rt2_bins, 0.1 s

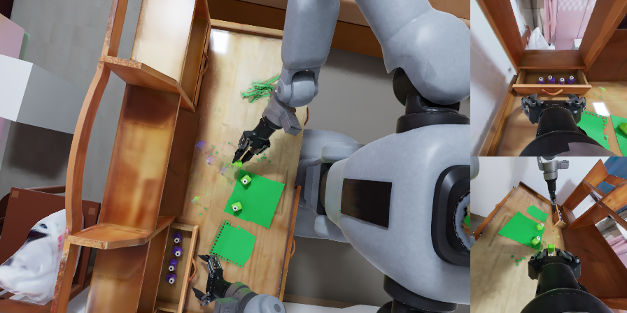R 314 -53 67, 46 68 -57, 83 -9 55, 24. L 412 302 43, 67 -4 -74, -6 -100 0, 101. Camera 321 -28 992, 0 -4 -100, -99 -11 0

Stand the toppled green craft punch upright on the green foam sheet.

0 124 133 129 114 107 150 225 128 127 128 128 128 128 1
